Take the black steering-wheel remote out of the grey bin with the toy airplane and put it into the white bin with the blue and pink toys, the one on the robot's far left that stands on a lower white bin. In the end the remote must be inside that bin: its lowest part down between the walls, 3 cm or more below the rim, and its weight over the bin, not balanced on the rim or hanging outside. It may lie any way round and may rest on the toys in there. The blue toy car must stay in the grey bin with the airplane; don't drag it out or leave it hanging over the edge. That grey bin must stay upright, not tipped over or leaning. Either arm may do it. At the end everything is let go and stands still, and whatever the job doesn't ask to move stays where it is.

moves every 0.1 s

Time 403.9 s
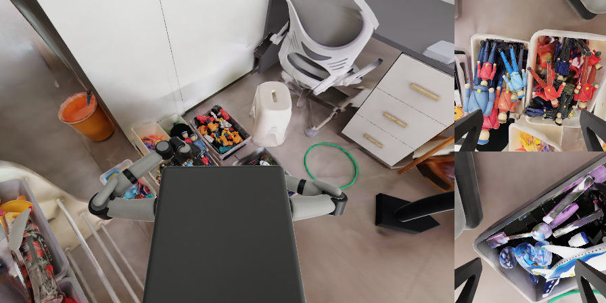C559 R545783374501600503499497600089e599697319 L455746384502600501431502428089e396691312

R500501512500496500462 L497489502503500503500
R498501527500492500462 L494480503506500506500
R499501537500490500476 L492471504508500509500
R497498542501489501500 L491466506510500510500e506475491
R497500542501488500500 L490466506510499510500e507474489
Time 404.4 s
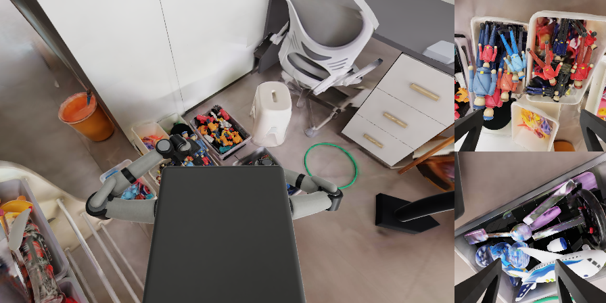C559 R546786386501600501486499599051e597700324 L453736385491599510430501429089e397686310

R497499526501492500500 L493477505507499507500
R496500526500492500500 L491475507508499507500
R496502532499490501500 L490473505508499508500
R499503543501489500500 L490467506510499510500e507481490
R495502524500493500500 L494476504507500507500e507482491
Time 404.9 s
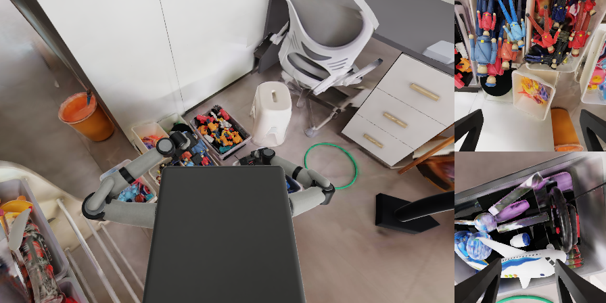C559 R547787401501600502473499596051e594704331 L449724388478595523430501428089e399679307

R494507521499493501500 L494477504506500506500
R495508529499490501500 L491470507509499508500
R499511538500489500500 L491467506510499510500
R496506522500493500500 L495477504506500506500
R494513517500494501500 L496478503506501506500e508486491
